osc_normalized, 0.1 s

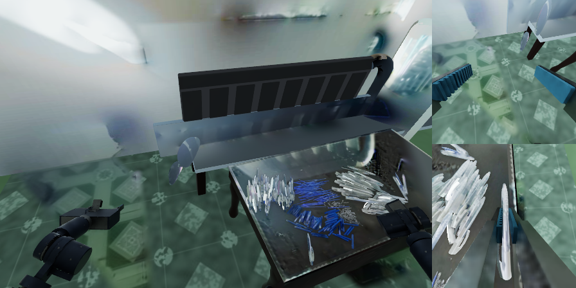R 532 -774 49, 29 -54 -79, -95 -29 -16, 9. L 577 411 92, 74 0 -67, -1 -100 0, 92. Base. Camera 150 1 846, 73 -1 -68, 0 -100 2

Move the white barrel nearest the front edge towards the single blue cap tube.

[-0.003, 0.043, 0.014, 0.002, -0.002, -0.015, 1.00, 0.000, 0.000, 0.000, 0.000, 0.000, 0.000, -0.99, 0.001, 0.000, -0.001]
